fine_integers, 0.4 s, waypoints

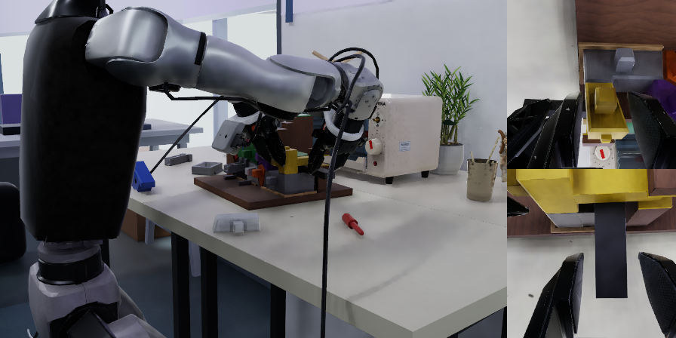R 372 -65 68, 7 58 -81, 99 -11 0, 40. L 313 -3 80, 50 -1 -87, 4 100 1, 33. Camera -232 -733 236, 55 81 -19, 83 -56 0
37161,-6456,6809,-19729,-17721,-6442,4039,31325,-267,8003,614,26203,-4,3318

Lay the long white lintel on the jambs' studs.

36889,-8824,10050,-19757,-17724,-6431,4090,30935,-376,8987,705,26162,-118,3328
